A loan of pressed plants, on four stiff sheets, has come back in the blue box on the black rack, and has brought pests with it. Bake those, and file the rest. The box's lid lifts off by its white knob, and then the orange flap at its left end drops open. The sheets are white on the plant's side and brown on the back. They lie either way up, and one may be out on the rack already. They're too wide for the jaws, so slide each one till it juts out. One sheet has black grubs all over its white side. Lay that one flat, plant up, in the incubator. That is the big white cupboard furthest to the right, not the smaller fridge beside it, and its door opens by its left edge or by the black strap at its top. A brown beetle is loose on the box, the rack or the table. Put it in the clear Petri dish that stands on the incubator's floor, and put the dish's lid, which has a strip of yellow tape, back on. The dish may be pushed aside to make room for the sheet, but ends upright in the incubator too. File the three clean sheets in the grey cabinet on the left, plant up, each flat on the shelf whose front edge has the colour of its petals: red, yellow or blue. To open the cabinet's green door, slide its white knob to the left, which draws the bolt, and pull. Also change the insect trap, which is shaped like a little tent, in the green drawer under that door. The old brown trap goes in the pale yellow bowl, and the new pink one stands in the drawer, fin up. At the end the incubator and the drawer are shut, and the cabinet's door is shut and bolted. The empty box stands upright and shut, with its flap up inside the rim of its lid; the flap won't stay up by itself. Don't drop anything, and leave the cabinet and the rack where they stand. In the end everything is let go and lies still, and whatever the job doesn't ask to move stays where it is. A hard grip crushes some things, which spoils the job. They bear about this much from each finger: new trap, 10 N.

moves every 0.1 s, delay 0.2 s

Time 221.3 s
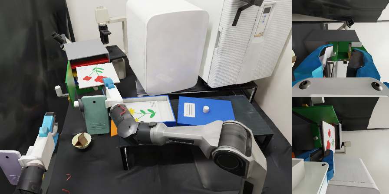C538 R459608416461502592501400503006 L417629387481501598500400501040

R504487503504501498494
R501486502504500498494
R499487501504499498494
R499488501504499499494
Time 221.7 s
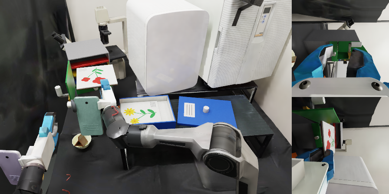C538 R460608416464503593501400504006 L417629387481501598500400501040

R499491501
R498493500
R499496500
R499498499
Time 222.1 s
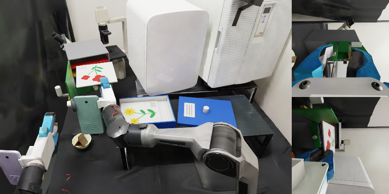C538 R460606417463501593499400501006 L417629387481501598500400501040

hold
hold
hold
hold
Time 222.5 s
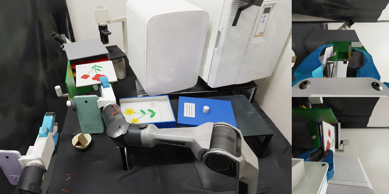C538 R460605416463500593500400500006 L417629387481501598500400501040

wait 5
R496501502
R493502504500501500494
R490501509
R489503513
R489505514
R488507513
R487507512
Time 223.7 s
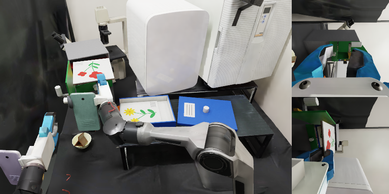C538 R456604419463499593501400499006 L417629387481501598500400501040

R486507511
R490507514499498499494
R494507517499497499494
R496506520499497499494
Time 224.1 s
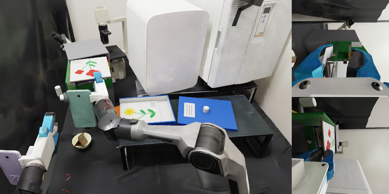C538 R452604423463499593501400499006 L417629387481501598500400501040

R496504520499496499494
R495503513500497499494
R496503506
R496503502
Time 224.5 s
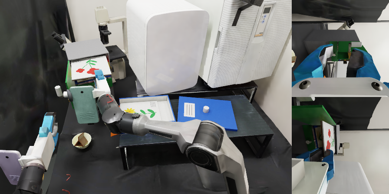C538 R453605429460500592500400500006 L417629387481501598500400501040

R496503500
R497504501
R497504501
R497503501
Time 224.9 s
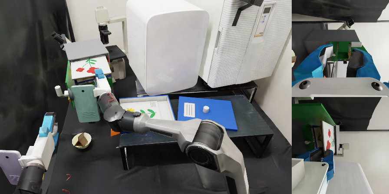C538 R452605429459500591500400500006 L417629387481501598500400501040

R498501500
hold
hold
hold
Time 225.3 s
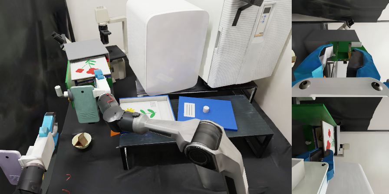C538 R452606430459500591499400500006 L417629387481501598500400501040

R499500509500498500494
R499501519500496500494
R498502527500495500494
R497503530500494500494
R497503531500494499494
R496502530500495500494
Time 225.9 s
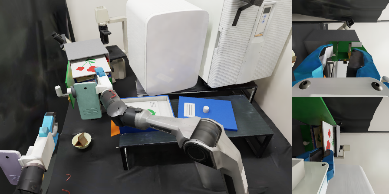C538 R451606437455500589500400500006 L417629387481501598500400501040

R496502526500496500494
R495502522
R495503519
R495503517
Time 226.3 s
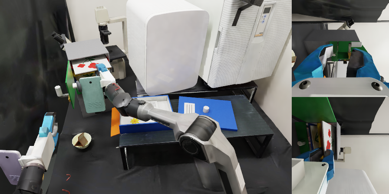C538 R449608446450501587500400501006 L417629387481501598500400501040

R498503511
R501503506
R503503503
R503503502
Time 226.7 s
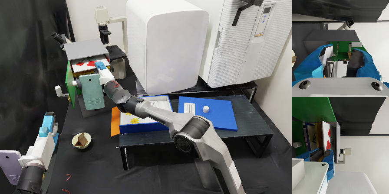C538 R448608450449500586500400500006 L417629387481501598500400501040

R503503502
R503503502
R503503502
R503503502
R503503502
R502502502
R502502502
R502502502
R502502502
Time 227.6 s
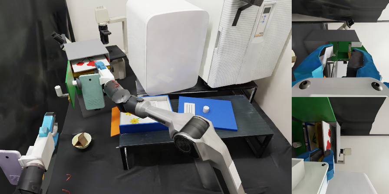C538 R448608450449500586500400500006 L417629387481501598500400501040

R501502501
hold
R499502499
R498502499
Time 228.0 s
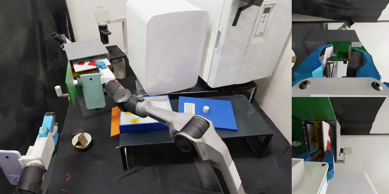C538 R449608451450500587500400500006 L417629387481501598500400501040

R499502499
R499501499
R499502499
R499502499
R499502499
R499501499
hold
R499501499
R499502499500500500518
R498503499500500500518
R499502499500500499513
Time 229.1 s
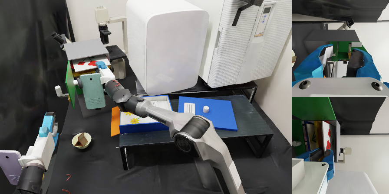C538 R449608451450500587500400500011 L417629387481501598500400501040

R498498499
R503495490504498500500
R508493481507497502500
R510490474508494505500
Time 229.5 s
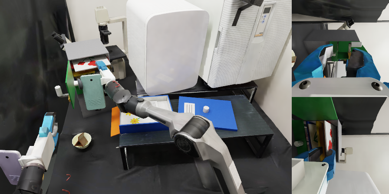C538 R449610450450501587500400502024 L417629387481501598500400501040

R510484471509491506500
R505484479507492505500
R503484490505496503500
R503483499505499502500
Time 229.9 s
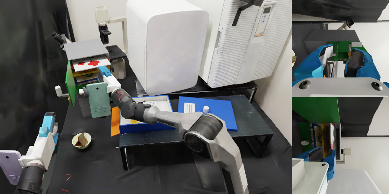C538 R452611441443495582504400497024 L417629387481501598500400501040

R504484501504501501500
R504486501503501501500
R504487501503501501500
R504488501503501501500
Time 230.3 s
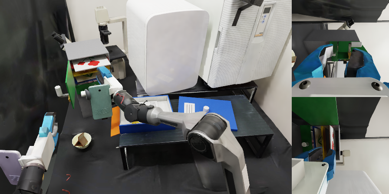C538 R452610441442494581505400496024 L417629387481501598500400501040

R503491502
R501495501
R499497500
R499498499
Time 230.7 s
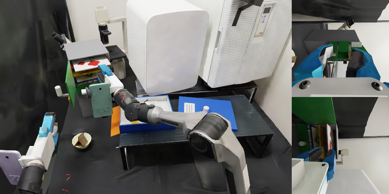C538 R453608441443492582506400494024 L417629387481501598500400501040

R499498500
R499498500
hold
hold
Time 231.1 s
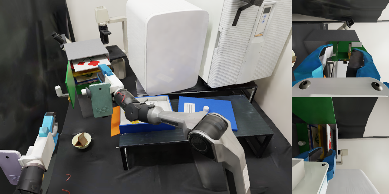C538 R453607441443491582505400493024 L417629387481501598500400501040

hold
hold
hold
R496503499500500500476
R492505497500500500476
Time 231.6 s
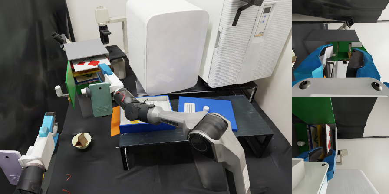C538 R453607441443491582506400493024 L417629387481501598500400501040

R488507496500500500490
R486511496
R489511497
R494509499
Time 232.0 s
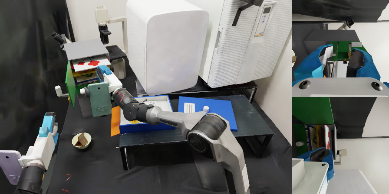C538 R451607441443490582506401491000 L417629387481501598500400501040

R493506507
R491505515
R489506521
R488510523497500499500
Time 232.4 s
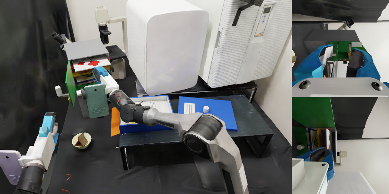C538 R448606442443488581507401490000 L417629387481501598500400501040

R488512524497500498500
R488514523496500498500
R489515521496500498500
R489515519497500498500
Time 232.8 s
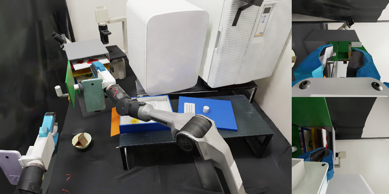C538 R444605449443488581507401490000 L417629387481501598500400501040

R491514516497499499500
R492514514497499499500
R494514509497499499500
R496514506497500499500
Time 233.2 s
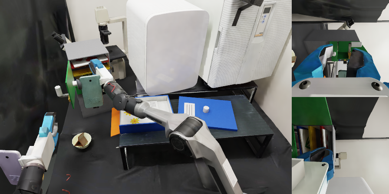C538 R442605455443488581507401490000 L417629387481501598500400501040

R496514503497499498500
R497513502497499499500
R497513501497499499500
R497513501497499499500
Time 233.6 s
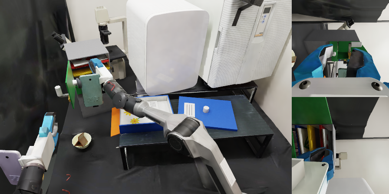C538 R442606456443488582506401490000 L417629387481501598500400501040

R497512501497499499500
R497512501
R497512501
R497511501
R498511500
R509509482 L511503499504502498500
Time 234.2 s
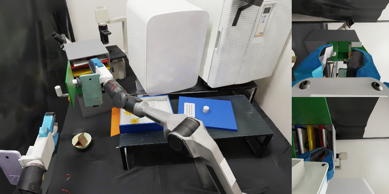C538 R442606456443489582506401491000 L417629387481501598500400501040

R521508464 L522506498507505497500
R532506453497499499500 L529507496509506498500
R538486449500498500500 L531503495510506498500
R546474454497496500500 L531500495510505500500
R552474462493494499500 L529500494508504500500
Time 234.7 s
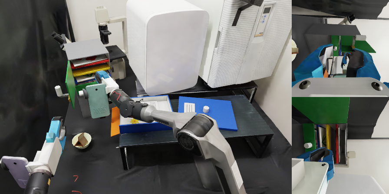C538 R450619444442502581499400503000 L426634386488496599495400496040

R558484469488495496500 L526501494506504501500
R560495473486497494500 L524502494504503502500
R558502472485500492500 L524503495502503502500
R557505471485501492500 L524504495499503503500
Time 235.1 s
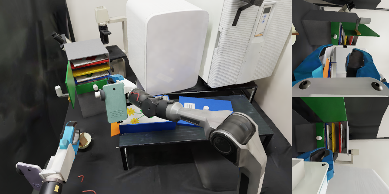C538 R468617432438517577495402518000 L439638384498492600494401492040

R557506472485504491500 L522506495496502504500
R558506473486506491500 L521508495493502504500
R560506474487510490500 L520507496489502503500
R560507474487511489500 L520508496486502503500
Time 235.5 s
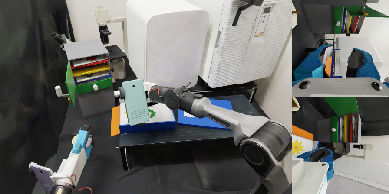C538 R488623423444540572485409539000 L451641382507496600497400496040

R561508474487514489500 L512505498490500502500
R561506476488515488500 L503503499495499502500
R561503477490518488500 L498501511499495501500
R560502477491519487500 L501501523501492501500
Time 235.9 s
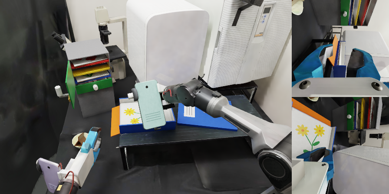C538 R508630412462562569480422559000 L457642380510507599499400507040

R539496485496513492500 L506498530503491500500
R519490494500506497500 L508494532505492499500
R502485501504501501500 L509492532505492499500
R496483503505499502500 L509493532505492499500
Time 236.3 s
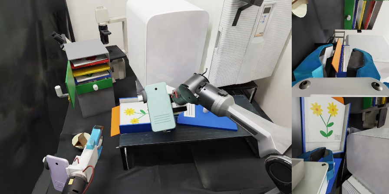C538 R524634405483574565482433572000 L459645388501508600500400508040

R496483503505499502500 L504492522504494500500
R496483503505499502500 L500492512503496500500
R497486503505499502500 L498492505503498500500
R497490503503499501500 L497493503502498501500
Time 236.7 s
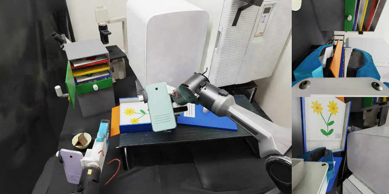C538 R524633406482573566482432571000 L462646395496507600499400507040

R497495502 L496494503502498501500
R498498501 L497494503
L497495502
L499497501
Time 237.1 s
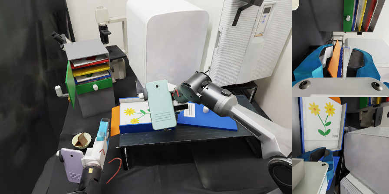C538 R523630406481571568482430569000 L462645396494506600499400506040

L500498501
hold
hold
hold
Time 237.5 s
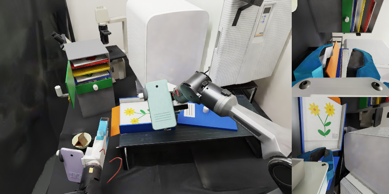C538 R523630406481571568482429569000 L461645396494505600499400505040

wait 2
R496512510
R492524519
R490533524
R493539524
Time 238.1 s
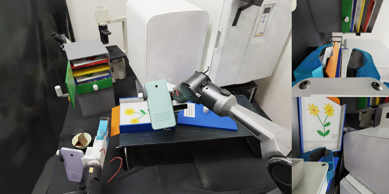C538 R521631409480570569482428568000 L461645396494505600499400505040

R498532516
R501524509
R503514504
R504509502
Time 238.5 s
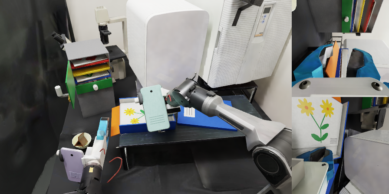C538 R519641415480570568481429568000 L461645396494505600499400505040

R505507501
R505507500
R500507499
R493506498
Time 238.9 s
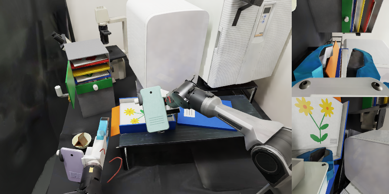C538 R519642415480570569481429567000 L461645396494505600499400505040

R486504497
R482502496
R477503494
R473503493
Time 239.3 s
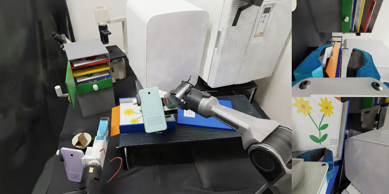C538 R516642416481570569482428567000 L461645396494505600499400505040

R468502493
R465502492
R468503492
R472503493
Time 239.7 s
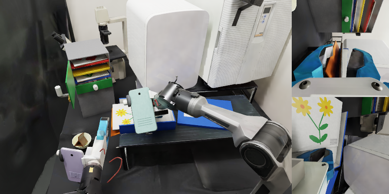C538 R506642415481570569481428567000 L461645396494505600499400505040

R484503495
R492503495
R498503496
R499503496
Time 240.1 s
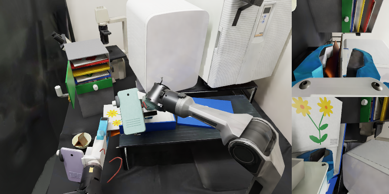C538 R500643414481570569481428567000 L461645396494505600499400505040

R499503496
R499503496
R499502496
R499502497
R500502498
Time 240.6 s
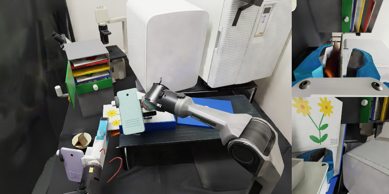C538 R500643414481570569481429568000 L461645396494505600499400505040

R500502499
hold
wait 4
L500500500500500500460
L500500500500500500460
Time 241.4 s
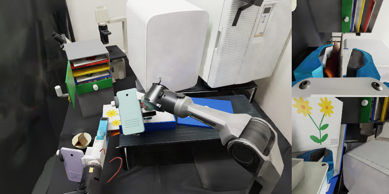C538 R499643414482570569481429568000 L461645396494505600499400505040

L499500500500500500476
hold
hold
hold
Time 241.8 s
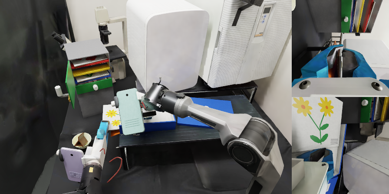C538 R499643414482570569481429568000 L461644396494504600499400504005

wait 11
R508480499501499501540
R516459498502499501540 L500500500
R519455493508495502532 L500487500
R520456490516491504513 L500474500501500501496
R515458491527485509500 L501467503506502502496
R509460492534480512500 L502462506512504502496
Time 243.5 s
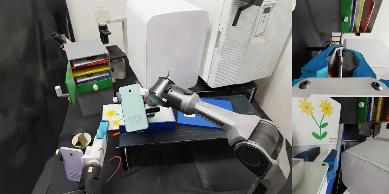C538 R503635410477568570480427565043 L461643396494506600500400506005

R504460491534478515500 L503460510518508499496
R501458487533477516500 L506460512521511497496
R499456484529477516500 L510462513519514494496
R498457481526477515500 L514463513517517492496
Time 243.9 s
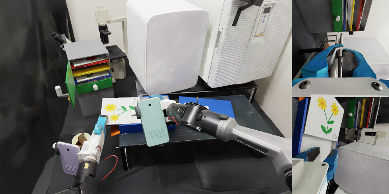C538 R508629407454540580480408535043 L460636399500494600503400494005

R497460477521477513500 L514461513514519490496
R497463474517476511500 L515462512512521488496
R497466471512474509500 L515460511509523488496
R497469469508472508500 L516456511508524489496
